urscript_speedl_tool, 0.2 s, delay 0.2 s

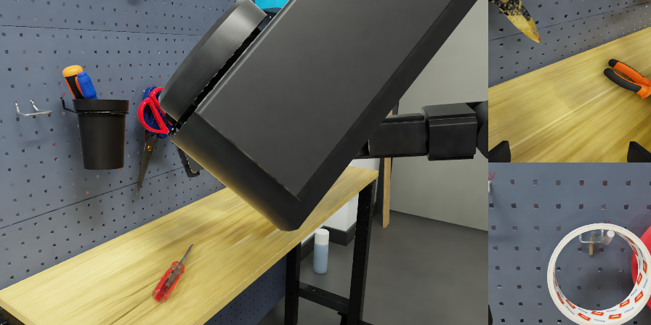R 36 152 895, -81 -15 57, 57 -1 82, 96. L -58 185 687, -14 48 87, 91 -29 30, 69. Camera 348, 0 28 96, 100 0 0

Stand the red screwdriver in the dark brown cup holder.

speedl(in_tool([0.001, 0.000, 0.002, -0.02, 0.00, 0.01]), a=5) # right
rq_move(7) # right
speedl(in_tool([-0.020, -0.004, -0.014, -0.32, -0.49, 0.45]), a=5) # left
rq_move(76) # left
